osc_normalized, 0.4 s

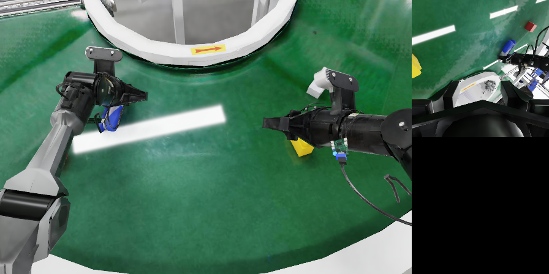R 387 -166 193, 50 58 -64, -17 79 59, 61. L 600 163 18, 49 -10 -86, 21 98 1, 30. Camera 35 6 829, 47 -4 -88, -9 -100 0

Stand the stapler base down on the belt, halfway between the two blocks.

[0.203, 0.112, -0.089, 0.143, 0.074, 0.087, -0.42, -0.103, -0.016, 0.188, 0.002, 0.000, 0.000, 0.40]
